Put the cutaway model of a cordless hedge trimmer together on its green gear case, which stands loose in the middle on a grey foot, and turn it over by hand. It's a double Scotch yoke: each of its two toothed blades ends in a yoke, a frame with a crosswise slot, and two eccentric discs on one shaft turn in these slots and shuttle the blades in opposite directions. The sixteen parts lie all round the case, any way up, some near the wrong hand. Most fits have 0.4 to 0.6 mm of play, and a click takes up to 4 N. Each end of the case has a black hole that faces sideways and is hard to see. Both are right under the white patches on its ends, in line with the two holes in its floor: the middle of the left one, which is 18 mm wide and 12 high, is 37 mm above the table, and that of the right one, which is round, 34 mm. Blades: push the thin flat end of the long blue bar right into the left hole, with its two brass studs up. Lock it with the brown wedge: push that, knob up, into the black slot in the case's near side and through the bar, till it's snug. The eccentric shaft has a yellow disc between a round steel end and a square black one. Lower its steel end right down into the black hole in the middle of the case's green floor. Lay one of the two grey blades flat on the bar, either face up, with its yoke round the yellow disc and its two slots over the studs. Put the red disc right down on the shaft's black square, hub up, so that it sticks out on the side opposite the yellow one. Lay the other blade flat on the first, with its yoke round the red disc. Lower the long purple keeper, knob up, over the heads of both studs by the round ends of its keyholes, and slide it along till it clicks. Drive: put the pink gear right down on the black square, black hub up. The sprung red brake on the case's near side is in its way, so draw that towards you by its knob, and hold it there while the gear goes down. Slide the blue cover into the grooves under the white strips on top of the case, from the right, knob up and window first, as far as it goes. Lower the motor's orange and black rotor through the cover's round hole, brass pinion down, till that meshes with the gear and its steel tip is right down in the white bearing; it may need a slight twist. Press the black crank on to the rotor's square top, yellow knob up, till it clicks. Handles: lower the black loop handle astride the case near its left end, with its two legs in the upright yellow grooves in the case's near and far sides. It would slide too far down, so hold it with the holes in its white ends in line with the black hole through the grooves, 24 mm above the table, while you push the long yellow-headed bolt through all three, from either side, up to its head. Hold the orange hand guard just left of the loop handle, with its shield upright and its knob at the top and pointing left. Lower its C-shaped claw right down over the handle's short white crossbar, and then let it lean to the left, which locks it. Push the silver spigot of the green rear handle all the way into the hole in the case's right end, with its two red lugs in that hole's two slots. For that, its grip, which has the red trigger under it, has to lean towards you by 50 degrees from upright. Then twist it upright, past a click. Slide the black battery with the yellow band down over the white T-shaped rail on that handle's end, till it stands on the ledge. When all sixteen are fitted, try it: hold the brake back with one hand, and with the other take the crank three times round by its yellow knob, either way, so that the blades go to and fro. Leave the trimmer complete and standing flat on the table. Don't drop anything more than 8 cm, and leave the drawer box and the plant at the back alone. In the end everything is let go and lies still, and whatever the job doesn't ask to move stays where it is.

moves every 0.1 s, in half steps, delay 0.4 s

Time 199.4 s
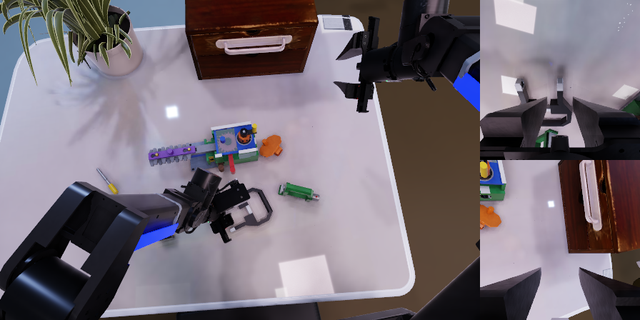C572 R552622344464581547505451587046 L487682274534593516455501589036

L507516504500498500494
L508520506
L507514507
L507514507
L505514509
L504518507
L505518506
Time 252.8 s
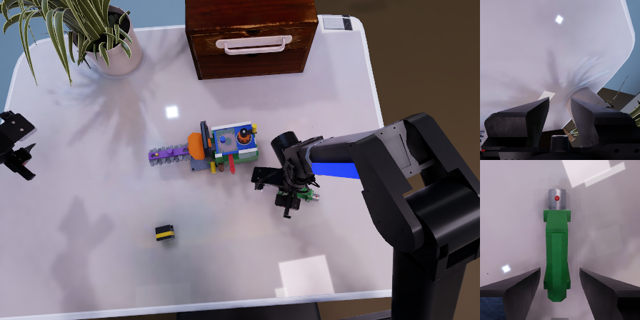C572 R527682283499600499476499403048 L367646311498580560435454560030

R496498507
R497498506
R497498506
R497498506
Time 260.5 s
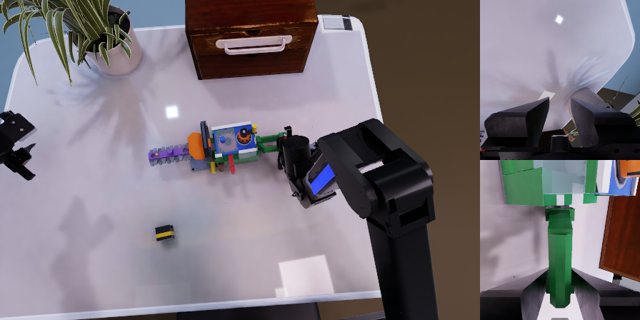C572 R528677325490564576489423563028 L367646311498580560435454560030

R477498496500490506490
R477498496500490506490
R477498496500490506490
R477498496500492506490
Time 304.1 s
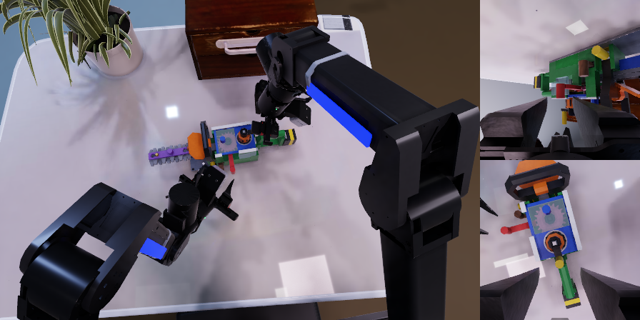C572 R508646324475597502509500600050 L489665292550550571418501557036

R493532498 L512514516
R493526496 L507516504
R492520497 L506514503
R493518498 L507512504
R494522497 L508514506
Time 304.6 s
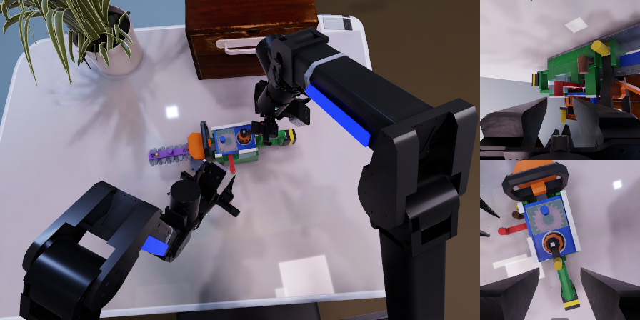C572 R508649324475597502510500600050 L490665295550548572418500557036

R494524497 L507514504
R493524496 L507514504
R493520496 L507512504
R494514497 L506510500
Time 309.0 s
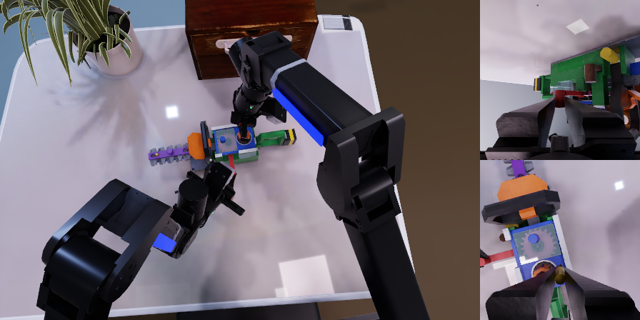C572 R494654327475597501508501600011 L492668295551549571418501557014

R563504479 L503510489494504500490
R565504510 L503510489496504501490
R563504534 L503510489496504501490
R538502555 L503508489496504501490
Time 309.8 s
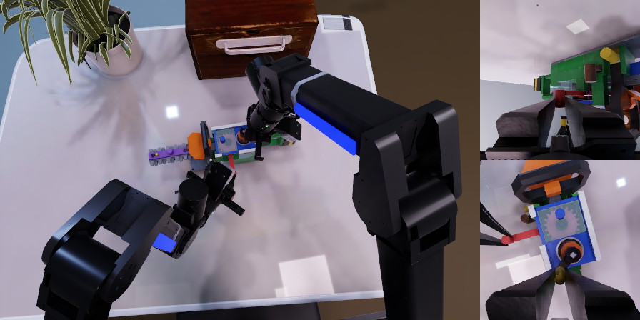C572 R506654322475597503511500599011 L492668295551549571418501557014

R441504487 L503510489496504501490
R454504463 L503510489496504501490
R469504444 L503510489496504501490
R502504441 L503510489496504501490
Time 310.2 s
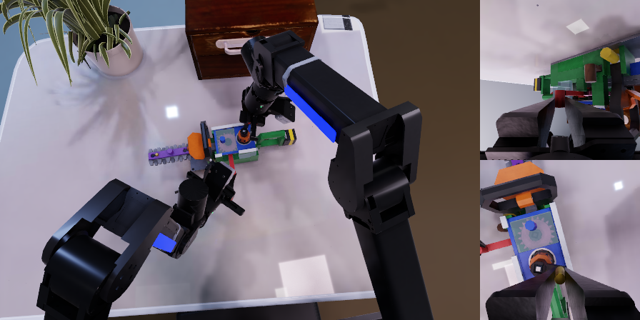C572 R498654329474597502509501600011 L492668295551549571418501557014

R526504443 L503508489496504501490
R549504465 L503510489496504501490
R563504485 L503510489496504501490
R563504515 L503510489496504501490
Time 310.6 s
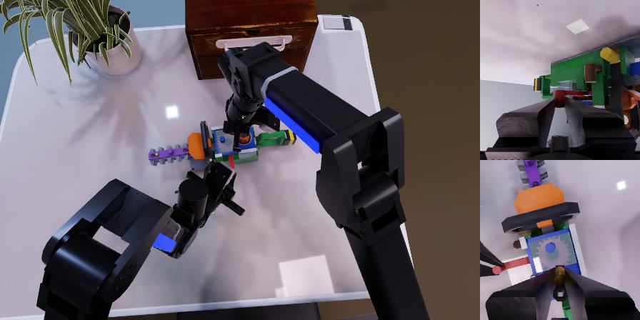C572 R492654321476597501508501600011 L492668295551549571418501557014

R561504539 L503510489496504501490
R535502558 L503510489496504501490
R508502567 L503510489496504501490
R472502549 L503508489496504501490
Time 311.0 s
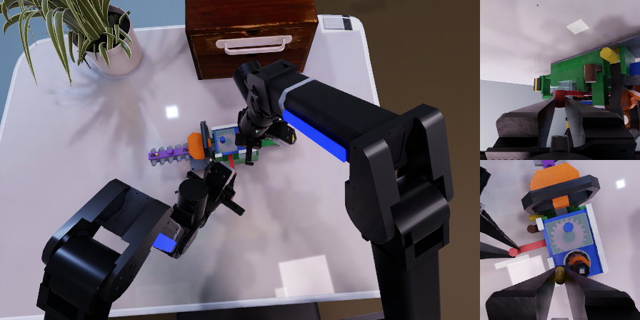C572 R501654316475597502510500599011 L492668295551549571418501557014

R455502534 L503510489496504501490
R446504504 L503510489496504501490
R444504484 L503510489496504501490
R456504459 L503510489496504501490
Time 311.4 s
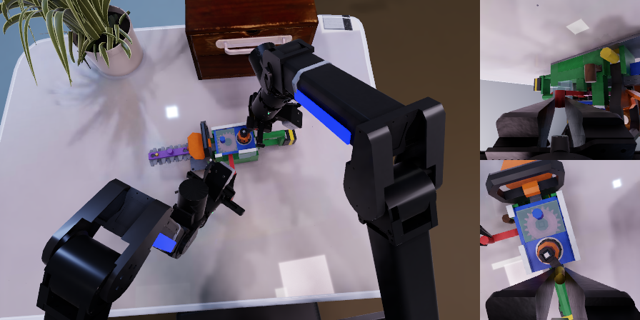C572 R504654327474597503510500599011 L492668295551549571418501557014

R469504441 L503510489496504501490
R505504441 L503510489496504501490
R529504446 L503508489496504501490
R552504468 L503510489496504501490
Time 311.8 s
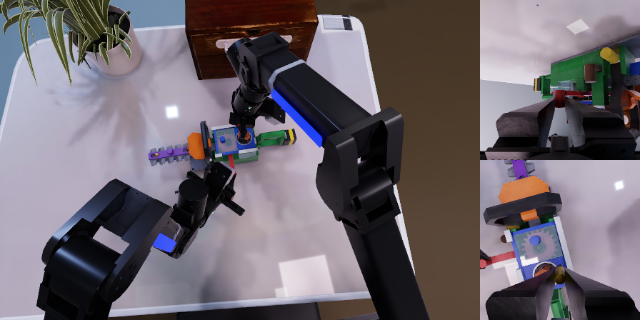C572 R493654326475597501508501600011 L492668295551549571418501557014

R565504488 L503510489496504501490
R565504519 L503508489496504501490
R558504541 L503510489496504501490
R529502560 L503510489496504501490
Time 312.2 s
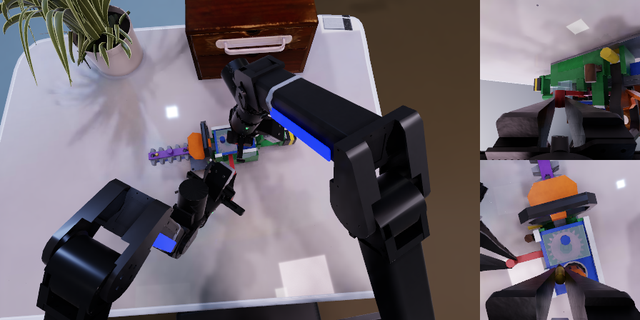C572 R497654316476597503509500600011 L492668295551549571418501557014

R504502560 L503510489496504501490
R493504534 L503508489496504501490
R487504515 L503510489496504501490
R481504512 L503510489494504500490
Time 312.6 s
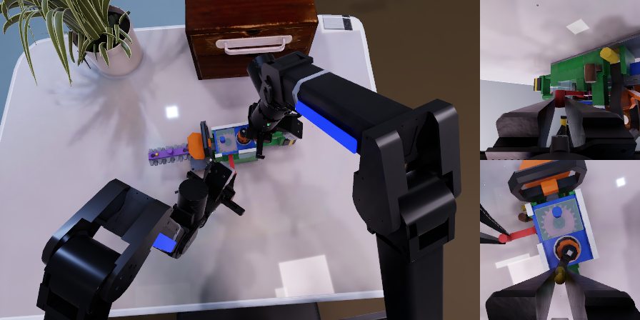C572 R506654323475597503511500599011 L492668295551549571418501557014

R477502513 L503510489496504501490
R480504508 L505510487496504501490
R491504505 L503510489496504501490
R493504501 L503510489496504501490
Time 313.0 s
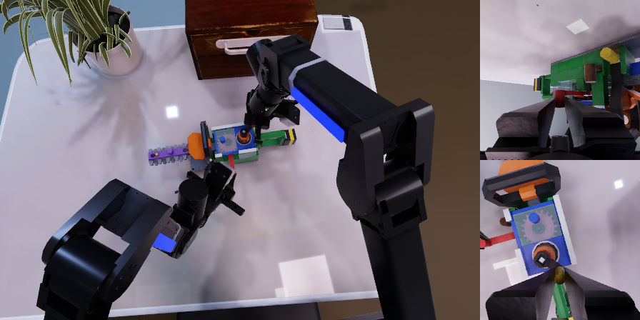C572 R503654329474597502509500600011 L492668295551549571418501557014

R493504498 L503510489496504501490
R487502498 L503510489496504501490
R486502497 L503510489496504501490
R485504495 L503510489496504501490
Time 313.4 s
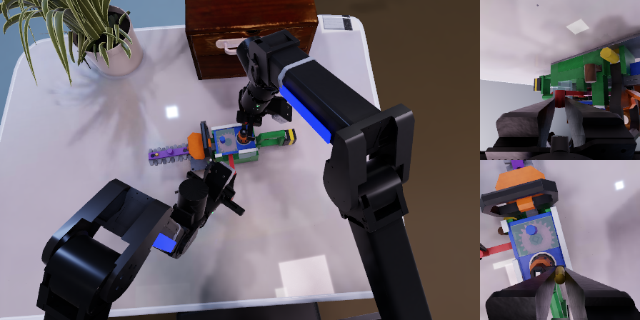C572 R499654329475597501509501600011 L492668295551549571418501557014

R492504497 L503510489496504501490
R496504498 L503510489496504501490
L503508489496504501490
L503508489496504501490
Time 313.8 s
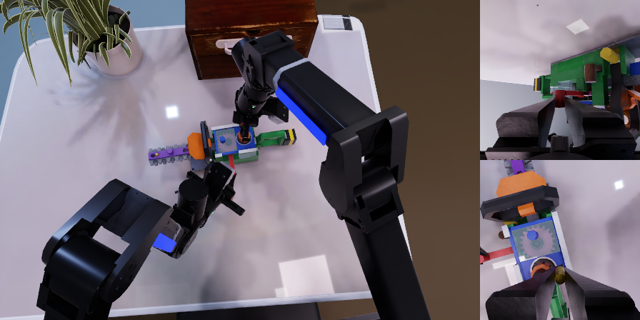C572 R497654329475597502509500600011 L492668295551549571418501557014

L503510489496504501490
L503510489496504501490
L503510489496504501490
L503510489496504501490
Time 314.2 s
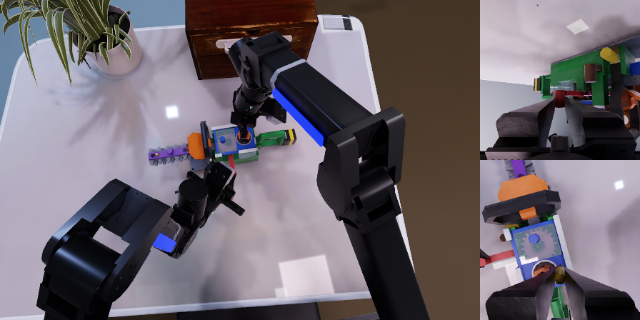C572 R496654329475597502509500600011 L492668295551549571418501557014

L503508489496504501490
R500500500500500500520 L502506493497502500518
R500500500500500500520 L501502499500500500518
R504478499500500500516 L492490486500502500513
R508452500 L482474478
R511418506514490503500 L452450496506492500500
R512394516528478509500 L429434518506484500500
R511386517549458511500 L397430548501476504500
R508390517565446510500 L381434563497470508500
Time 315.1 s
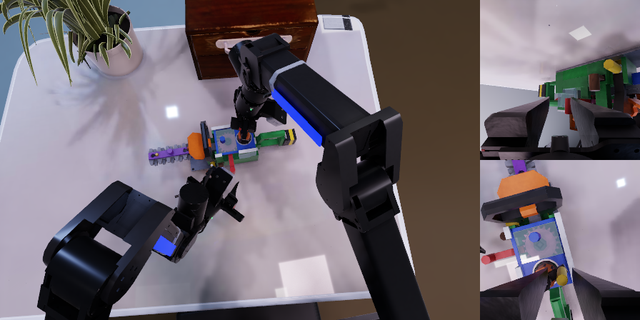C572 R497654328477597500509502600030 L491670289551554567420503559030

R507398510573442508500 L367436562494466508500
R510400505576446505500 L364438551491466508500
R507432507549466503500 L362434537491468508500
R500460514527484502500 L362430526491468508500
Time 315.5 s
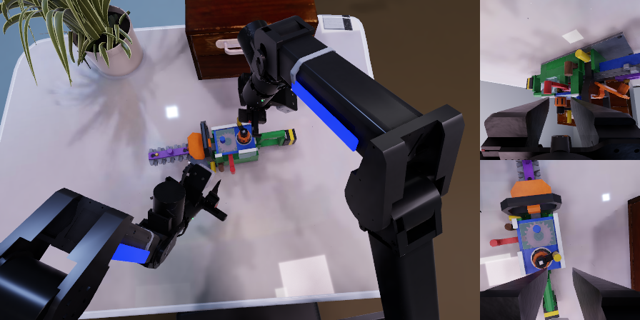C572 R500636329470594517490480597030 L475659294541557571413502549030

R497484508510494502500 L362428511490468507500
R498486504504496502500 L363428503490466507500
R497484506504498502500 L358438501490464504500
R496484504 L353448504489462505500
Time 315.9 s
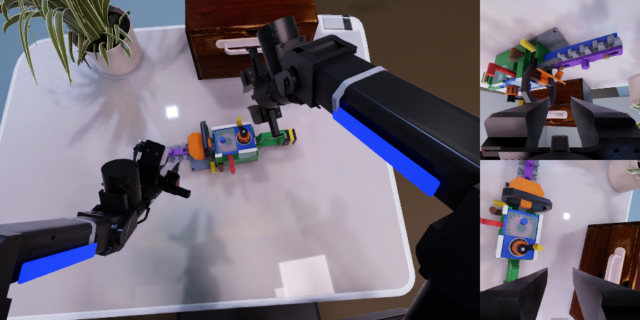C572 R501624329462585537470451582030 L450649299523564573404501530030

R496486504 L347466512489462505500
R497488503 L347476521490462504500
R497490503 L342486516490460504500
R499494501 L343490508489460502500
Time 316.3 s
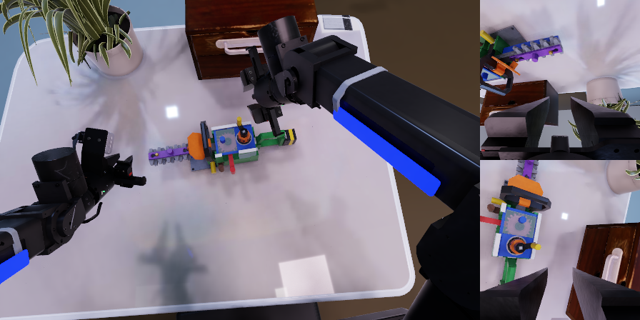C572 R501624329462585536469451582030 L424639298506572569400501507030

L342488498490460504500
L340486491490460504500
L349486480491462503500
L356486473490464501500
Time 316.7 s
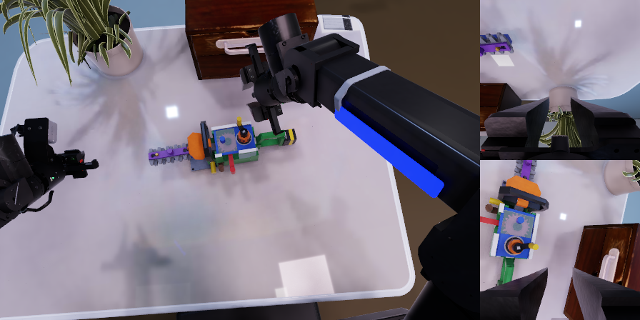C572 R501623329462584537469450581030 L397638299490579561401500484030

L408486485496476501500
L456486497501488504500
L487486510504496504500
L487484512505498506500
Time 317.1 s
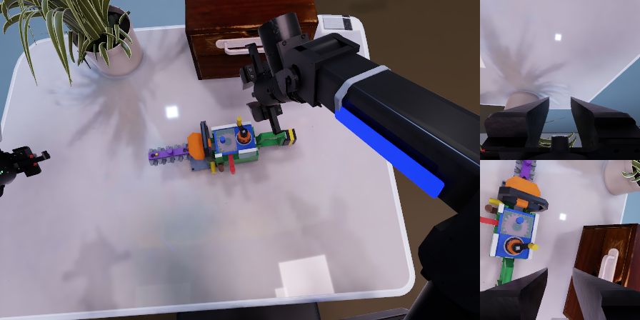C572 R501623329461584537469450581030 L370639294478584550407498462030

L483484511505498506500
L483484511505498506500
L484484509505498506500
L489490505
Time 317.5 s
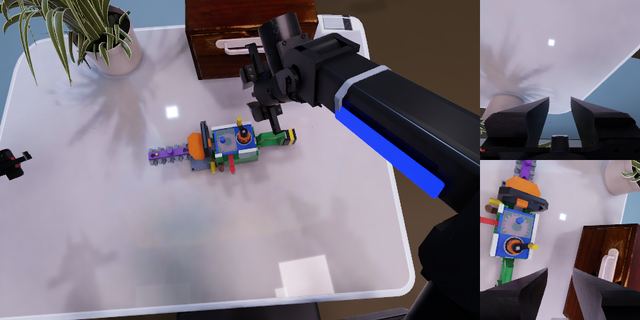C572 R501623329461584537469450581030 L367639293477585547409498459030

L494494503
L497494503
L499496501
hold
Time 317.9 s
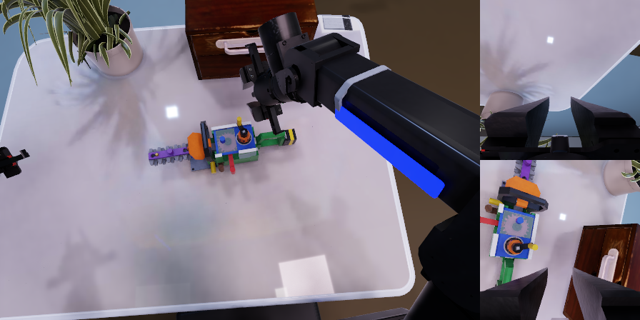C572 R501623329461584537469450581030 L365637294475584549409497458030

hold
hold
hold
hold
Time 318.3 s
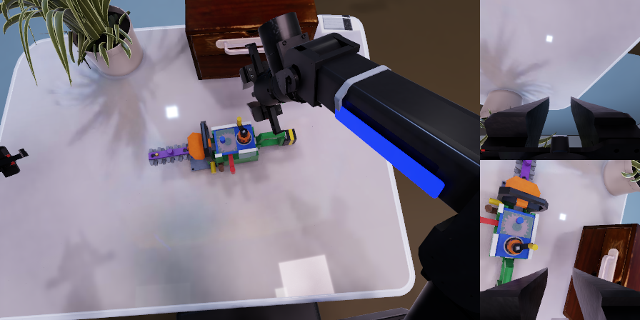C572 R501623329461584537469450581030 L365637294474583549409497458030

hold
hold
hold
hold
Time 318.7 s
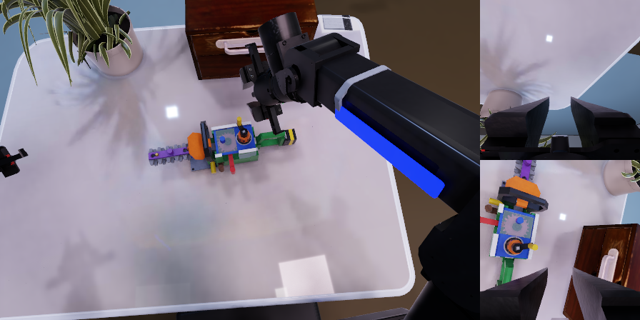C572 R501623329461584537469450581030 L365637294474583549409497458030

hold
hold
hold
hold
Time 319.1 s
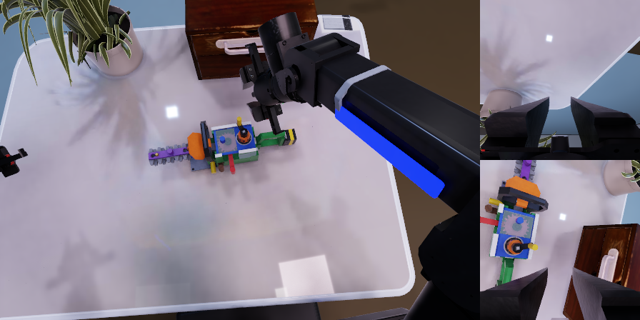C572 R501623329461584537469450581030 L365637294474583549409497458030

done
